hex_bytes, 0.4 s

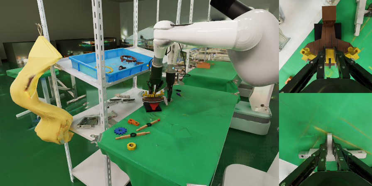R 243 539 1264, 0 100 0, 2 0 -100, 10. L 101 419 1106, -5 94 35, 99 -1 15, 20. Camera 551, 0 35 94, 100 0 0

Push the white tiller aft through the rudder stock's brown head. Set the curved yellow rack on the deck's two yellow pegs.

800800800800800800FFF7E67EF86A81B7E980DEC8
